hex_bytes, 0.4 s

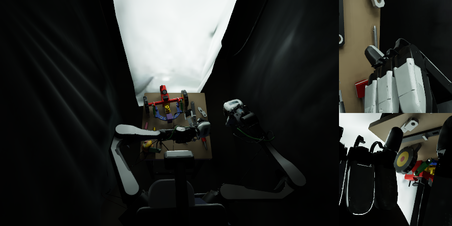R 347 1017 531, -55 83 -7, -4 -11 -99, 48, tips 48 107 63, 49 34 70, 27 74 -2, 39 71 -18, 48 69 -36. L 180 1098 528, -4 94 35, 99 -1 13, 35, tips 32 -109 65, 36 -39 73, 25 -74 9, 40 -72 -4, 57 -69 -15. Camera 1163, 1 87 49, 100 -1 0

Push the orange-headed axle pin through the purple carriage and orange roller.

80080080080080080086D8008008008008008008008008008008008008008008007958CD8267FA75A823AE2800800800800800800800800800800800800800800800
